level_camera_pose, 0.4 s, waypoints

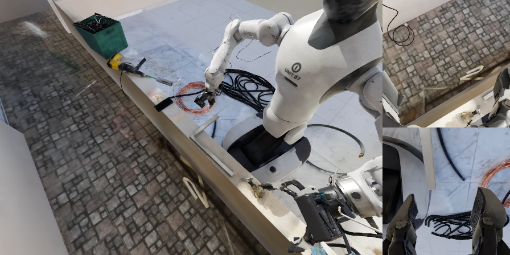R 110 902 766, -10 99 -8, -67 -1 74, 71. L 193 447 37, -79 59 -17, -21 -1 98, 120. Camera 1092, 0 84 54, 100 0 0
R527725441490599492433499574071 L548612259421559483479499598120

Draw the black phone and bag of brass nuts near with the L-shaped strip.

R543763444501600501432500574070
